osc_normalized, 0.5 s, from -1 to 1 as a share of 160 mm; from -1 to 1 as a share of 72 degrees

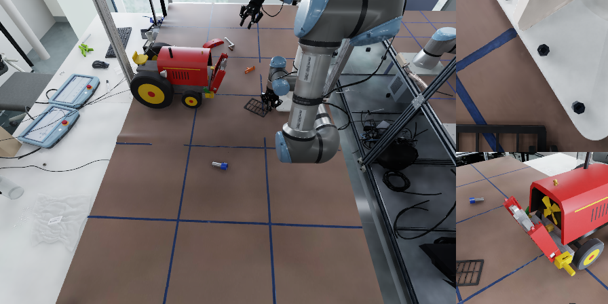R 325 -246 307, 43 61 -67, 81 -58 0, 50. L 168 120 15, 0 0 -100, -84 54 0, 17. Camera 375 1114 1009, 2 -56 -83, -100 -3 0

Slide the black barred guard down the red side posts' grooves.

[0.000, 0.000, 0.000, 0.000, 0.000, 0.000, -0.13, 0.000, -0.002, -0.003, 0.000, 0.000, 0.000, 0.64]
